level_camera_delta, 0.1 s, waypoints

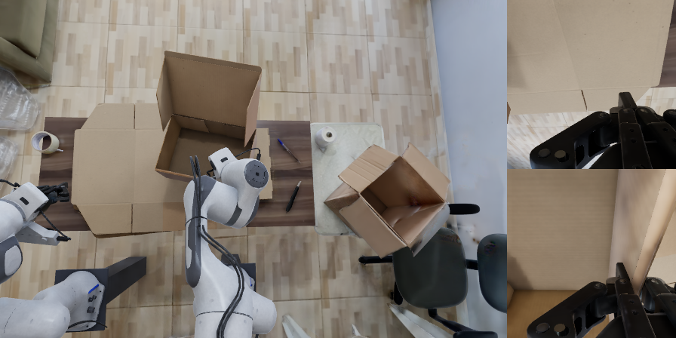R -50 981 106, -36 93 4, -24 -5 -97, 10. L -504 924 82, 10 89 44, -99 6 11, 0. Camera 1250, 10 98 16, 100 -10 0

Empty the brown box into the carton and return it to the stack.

R470550500506501505490 L500500499500501500500
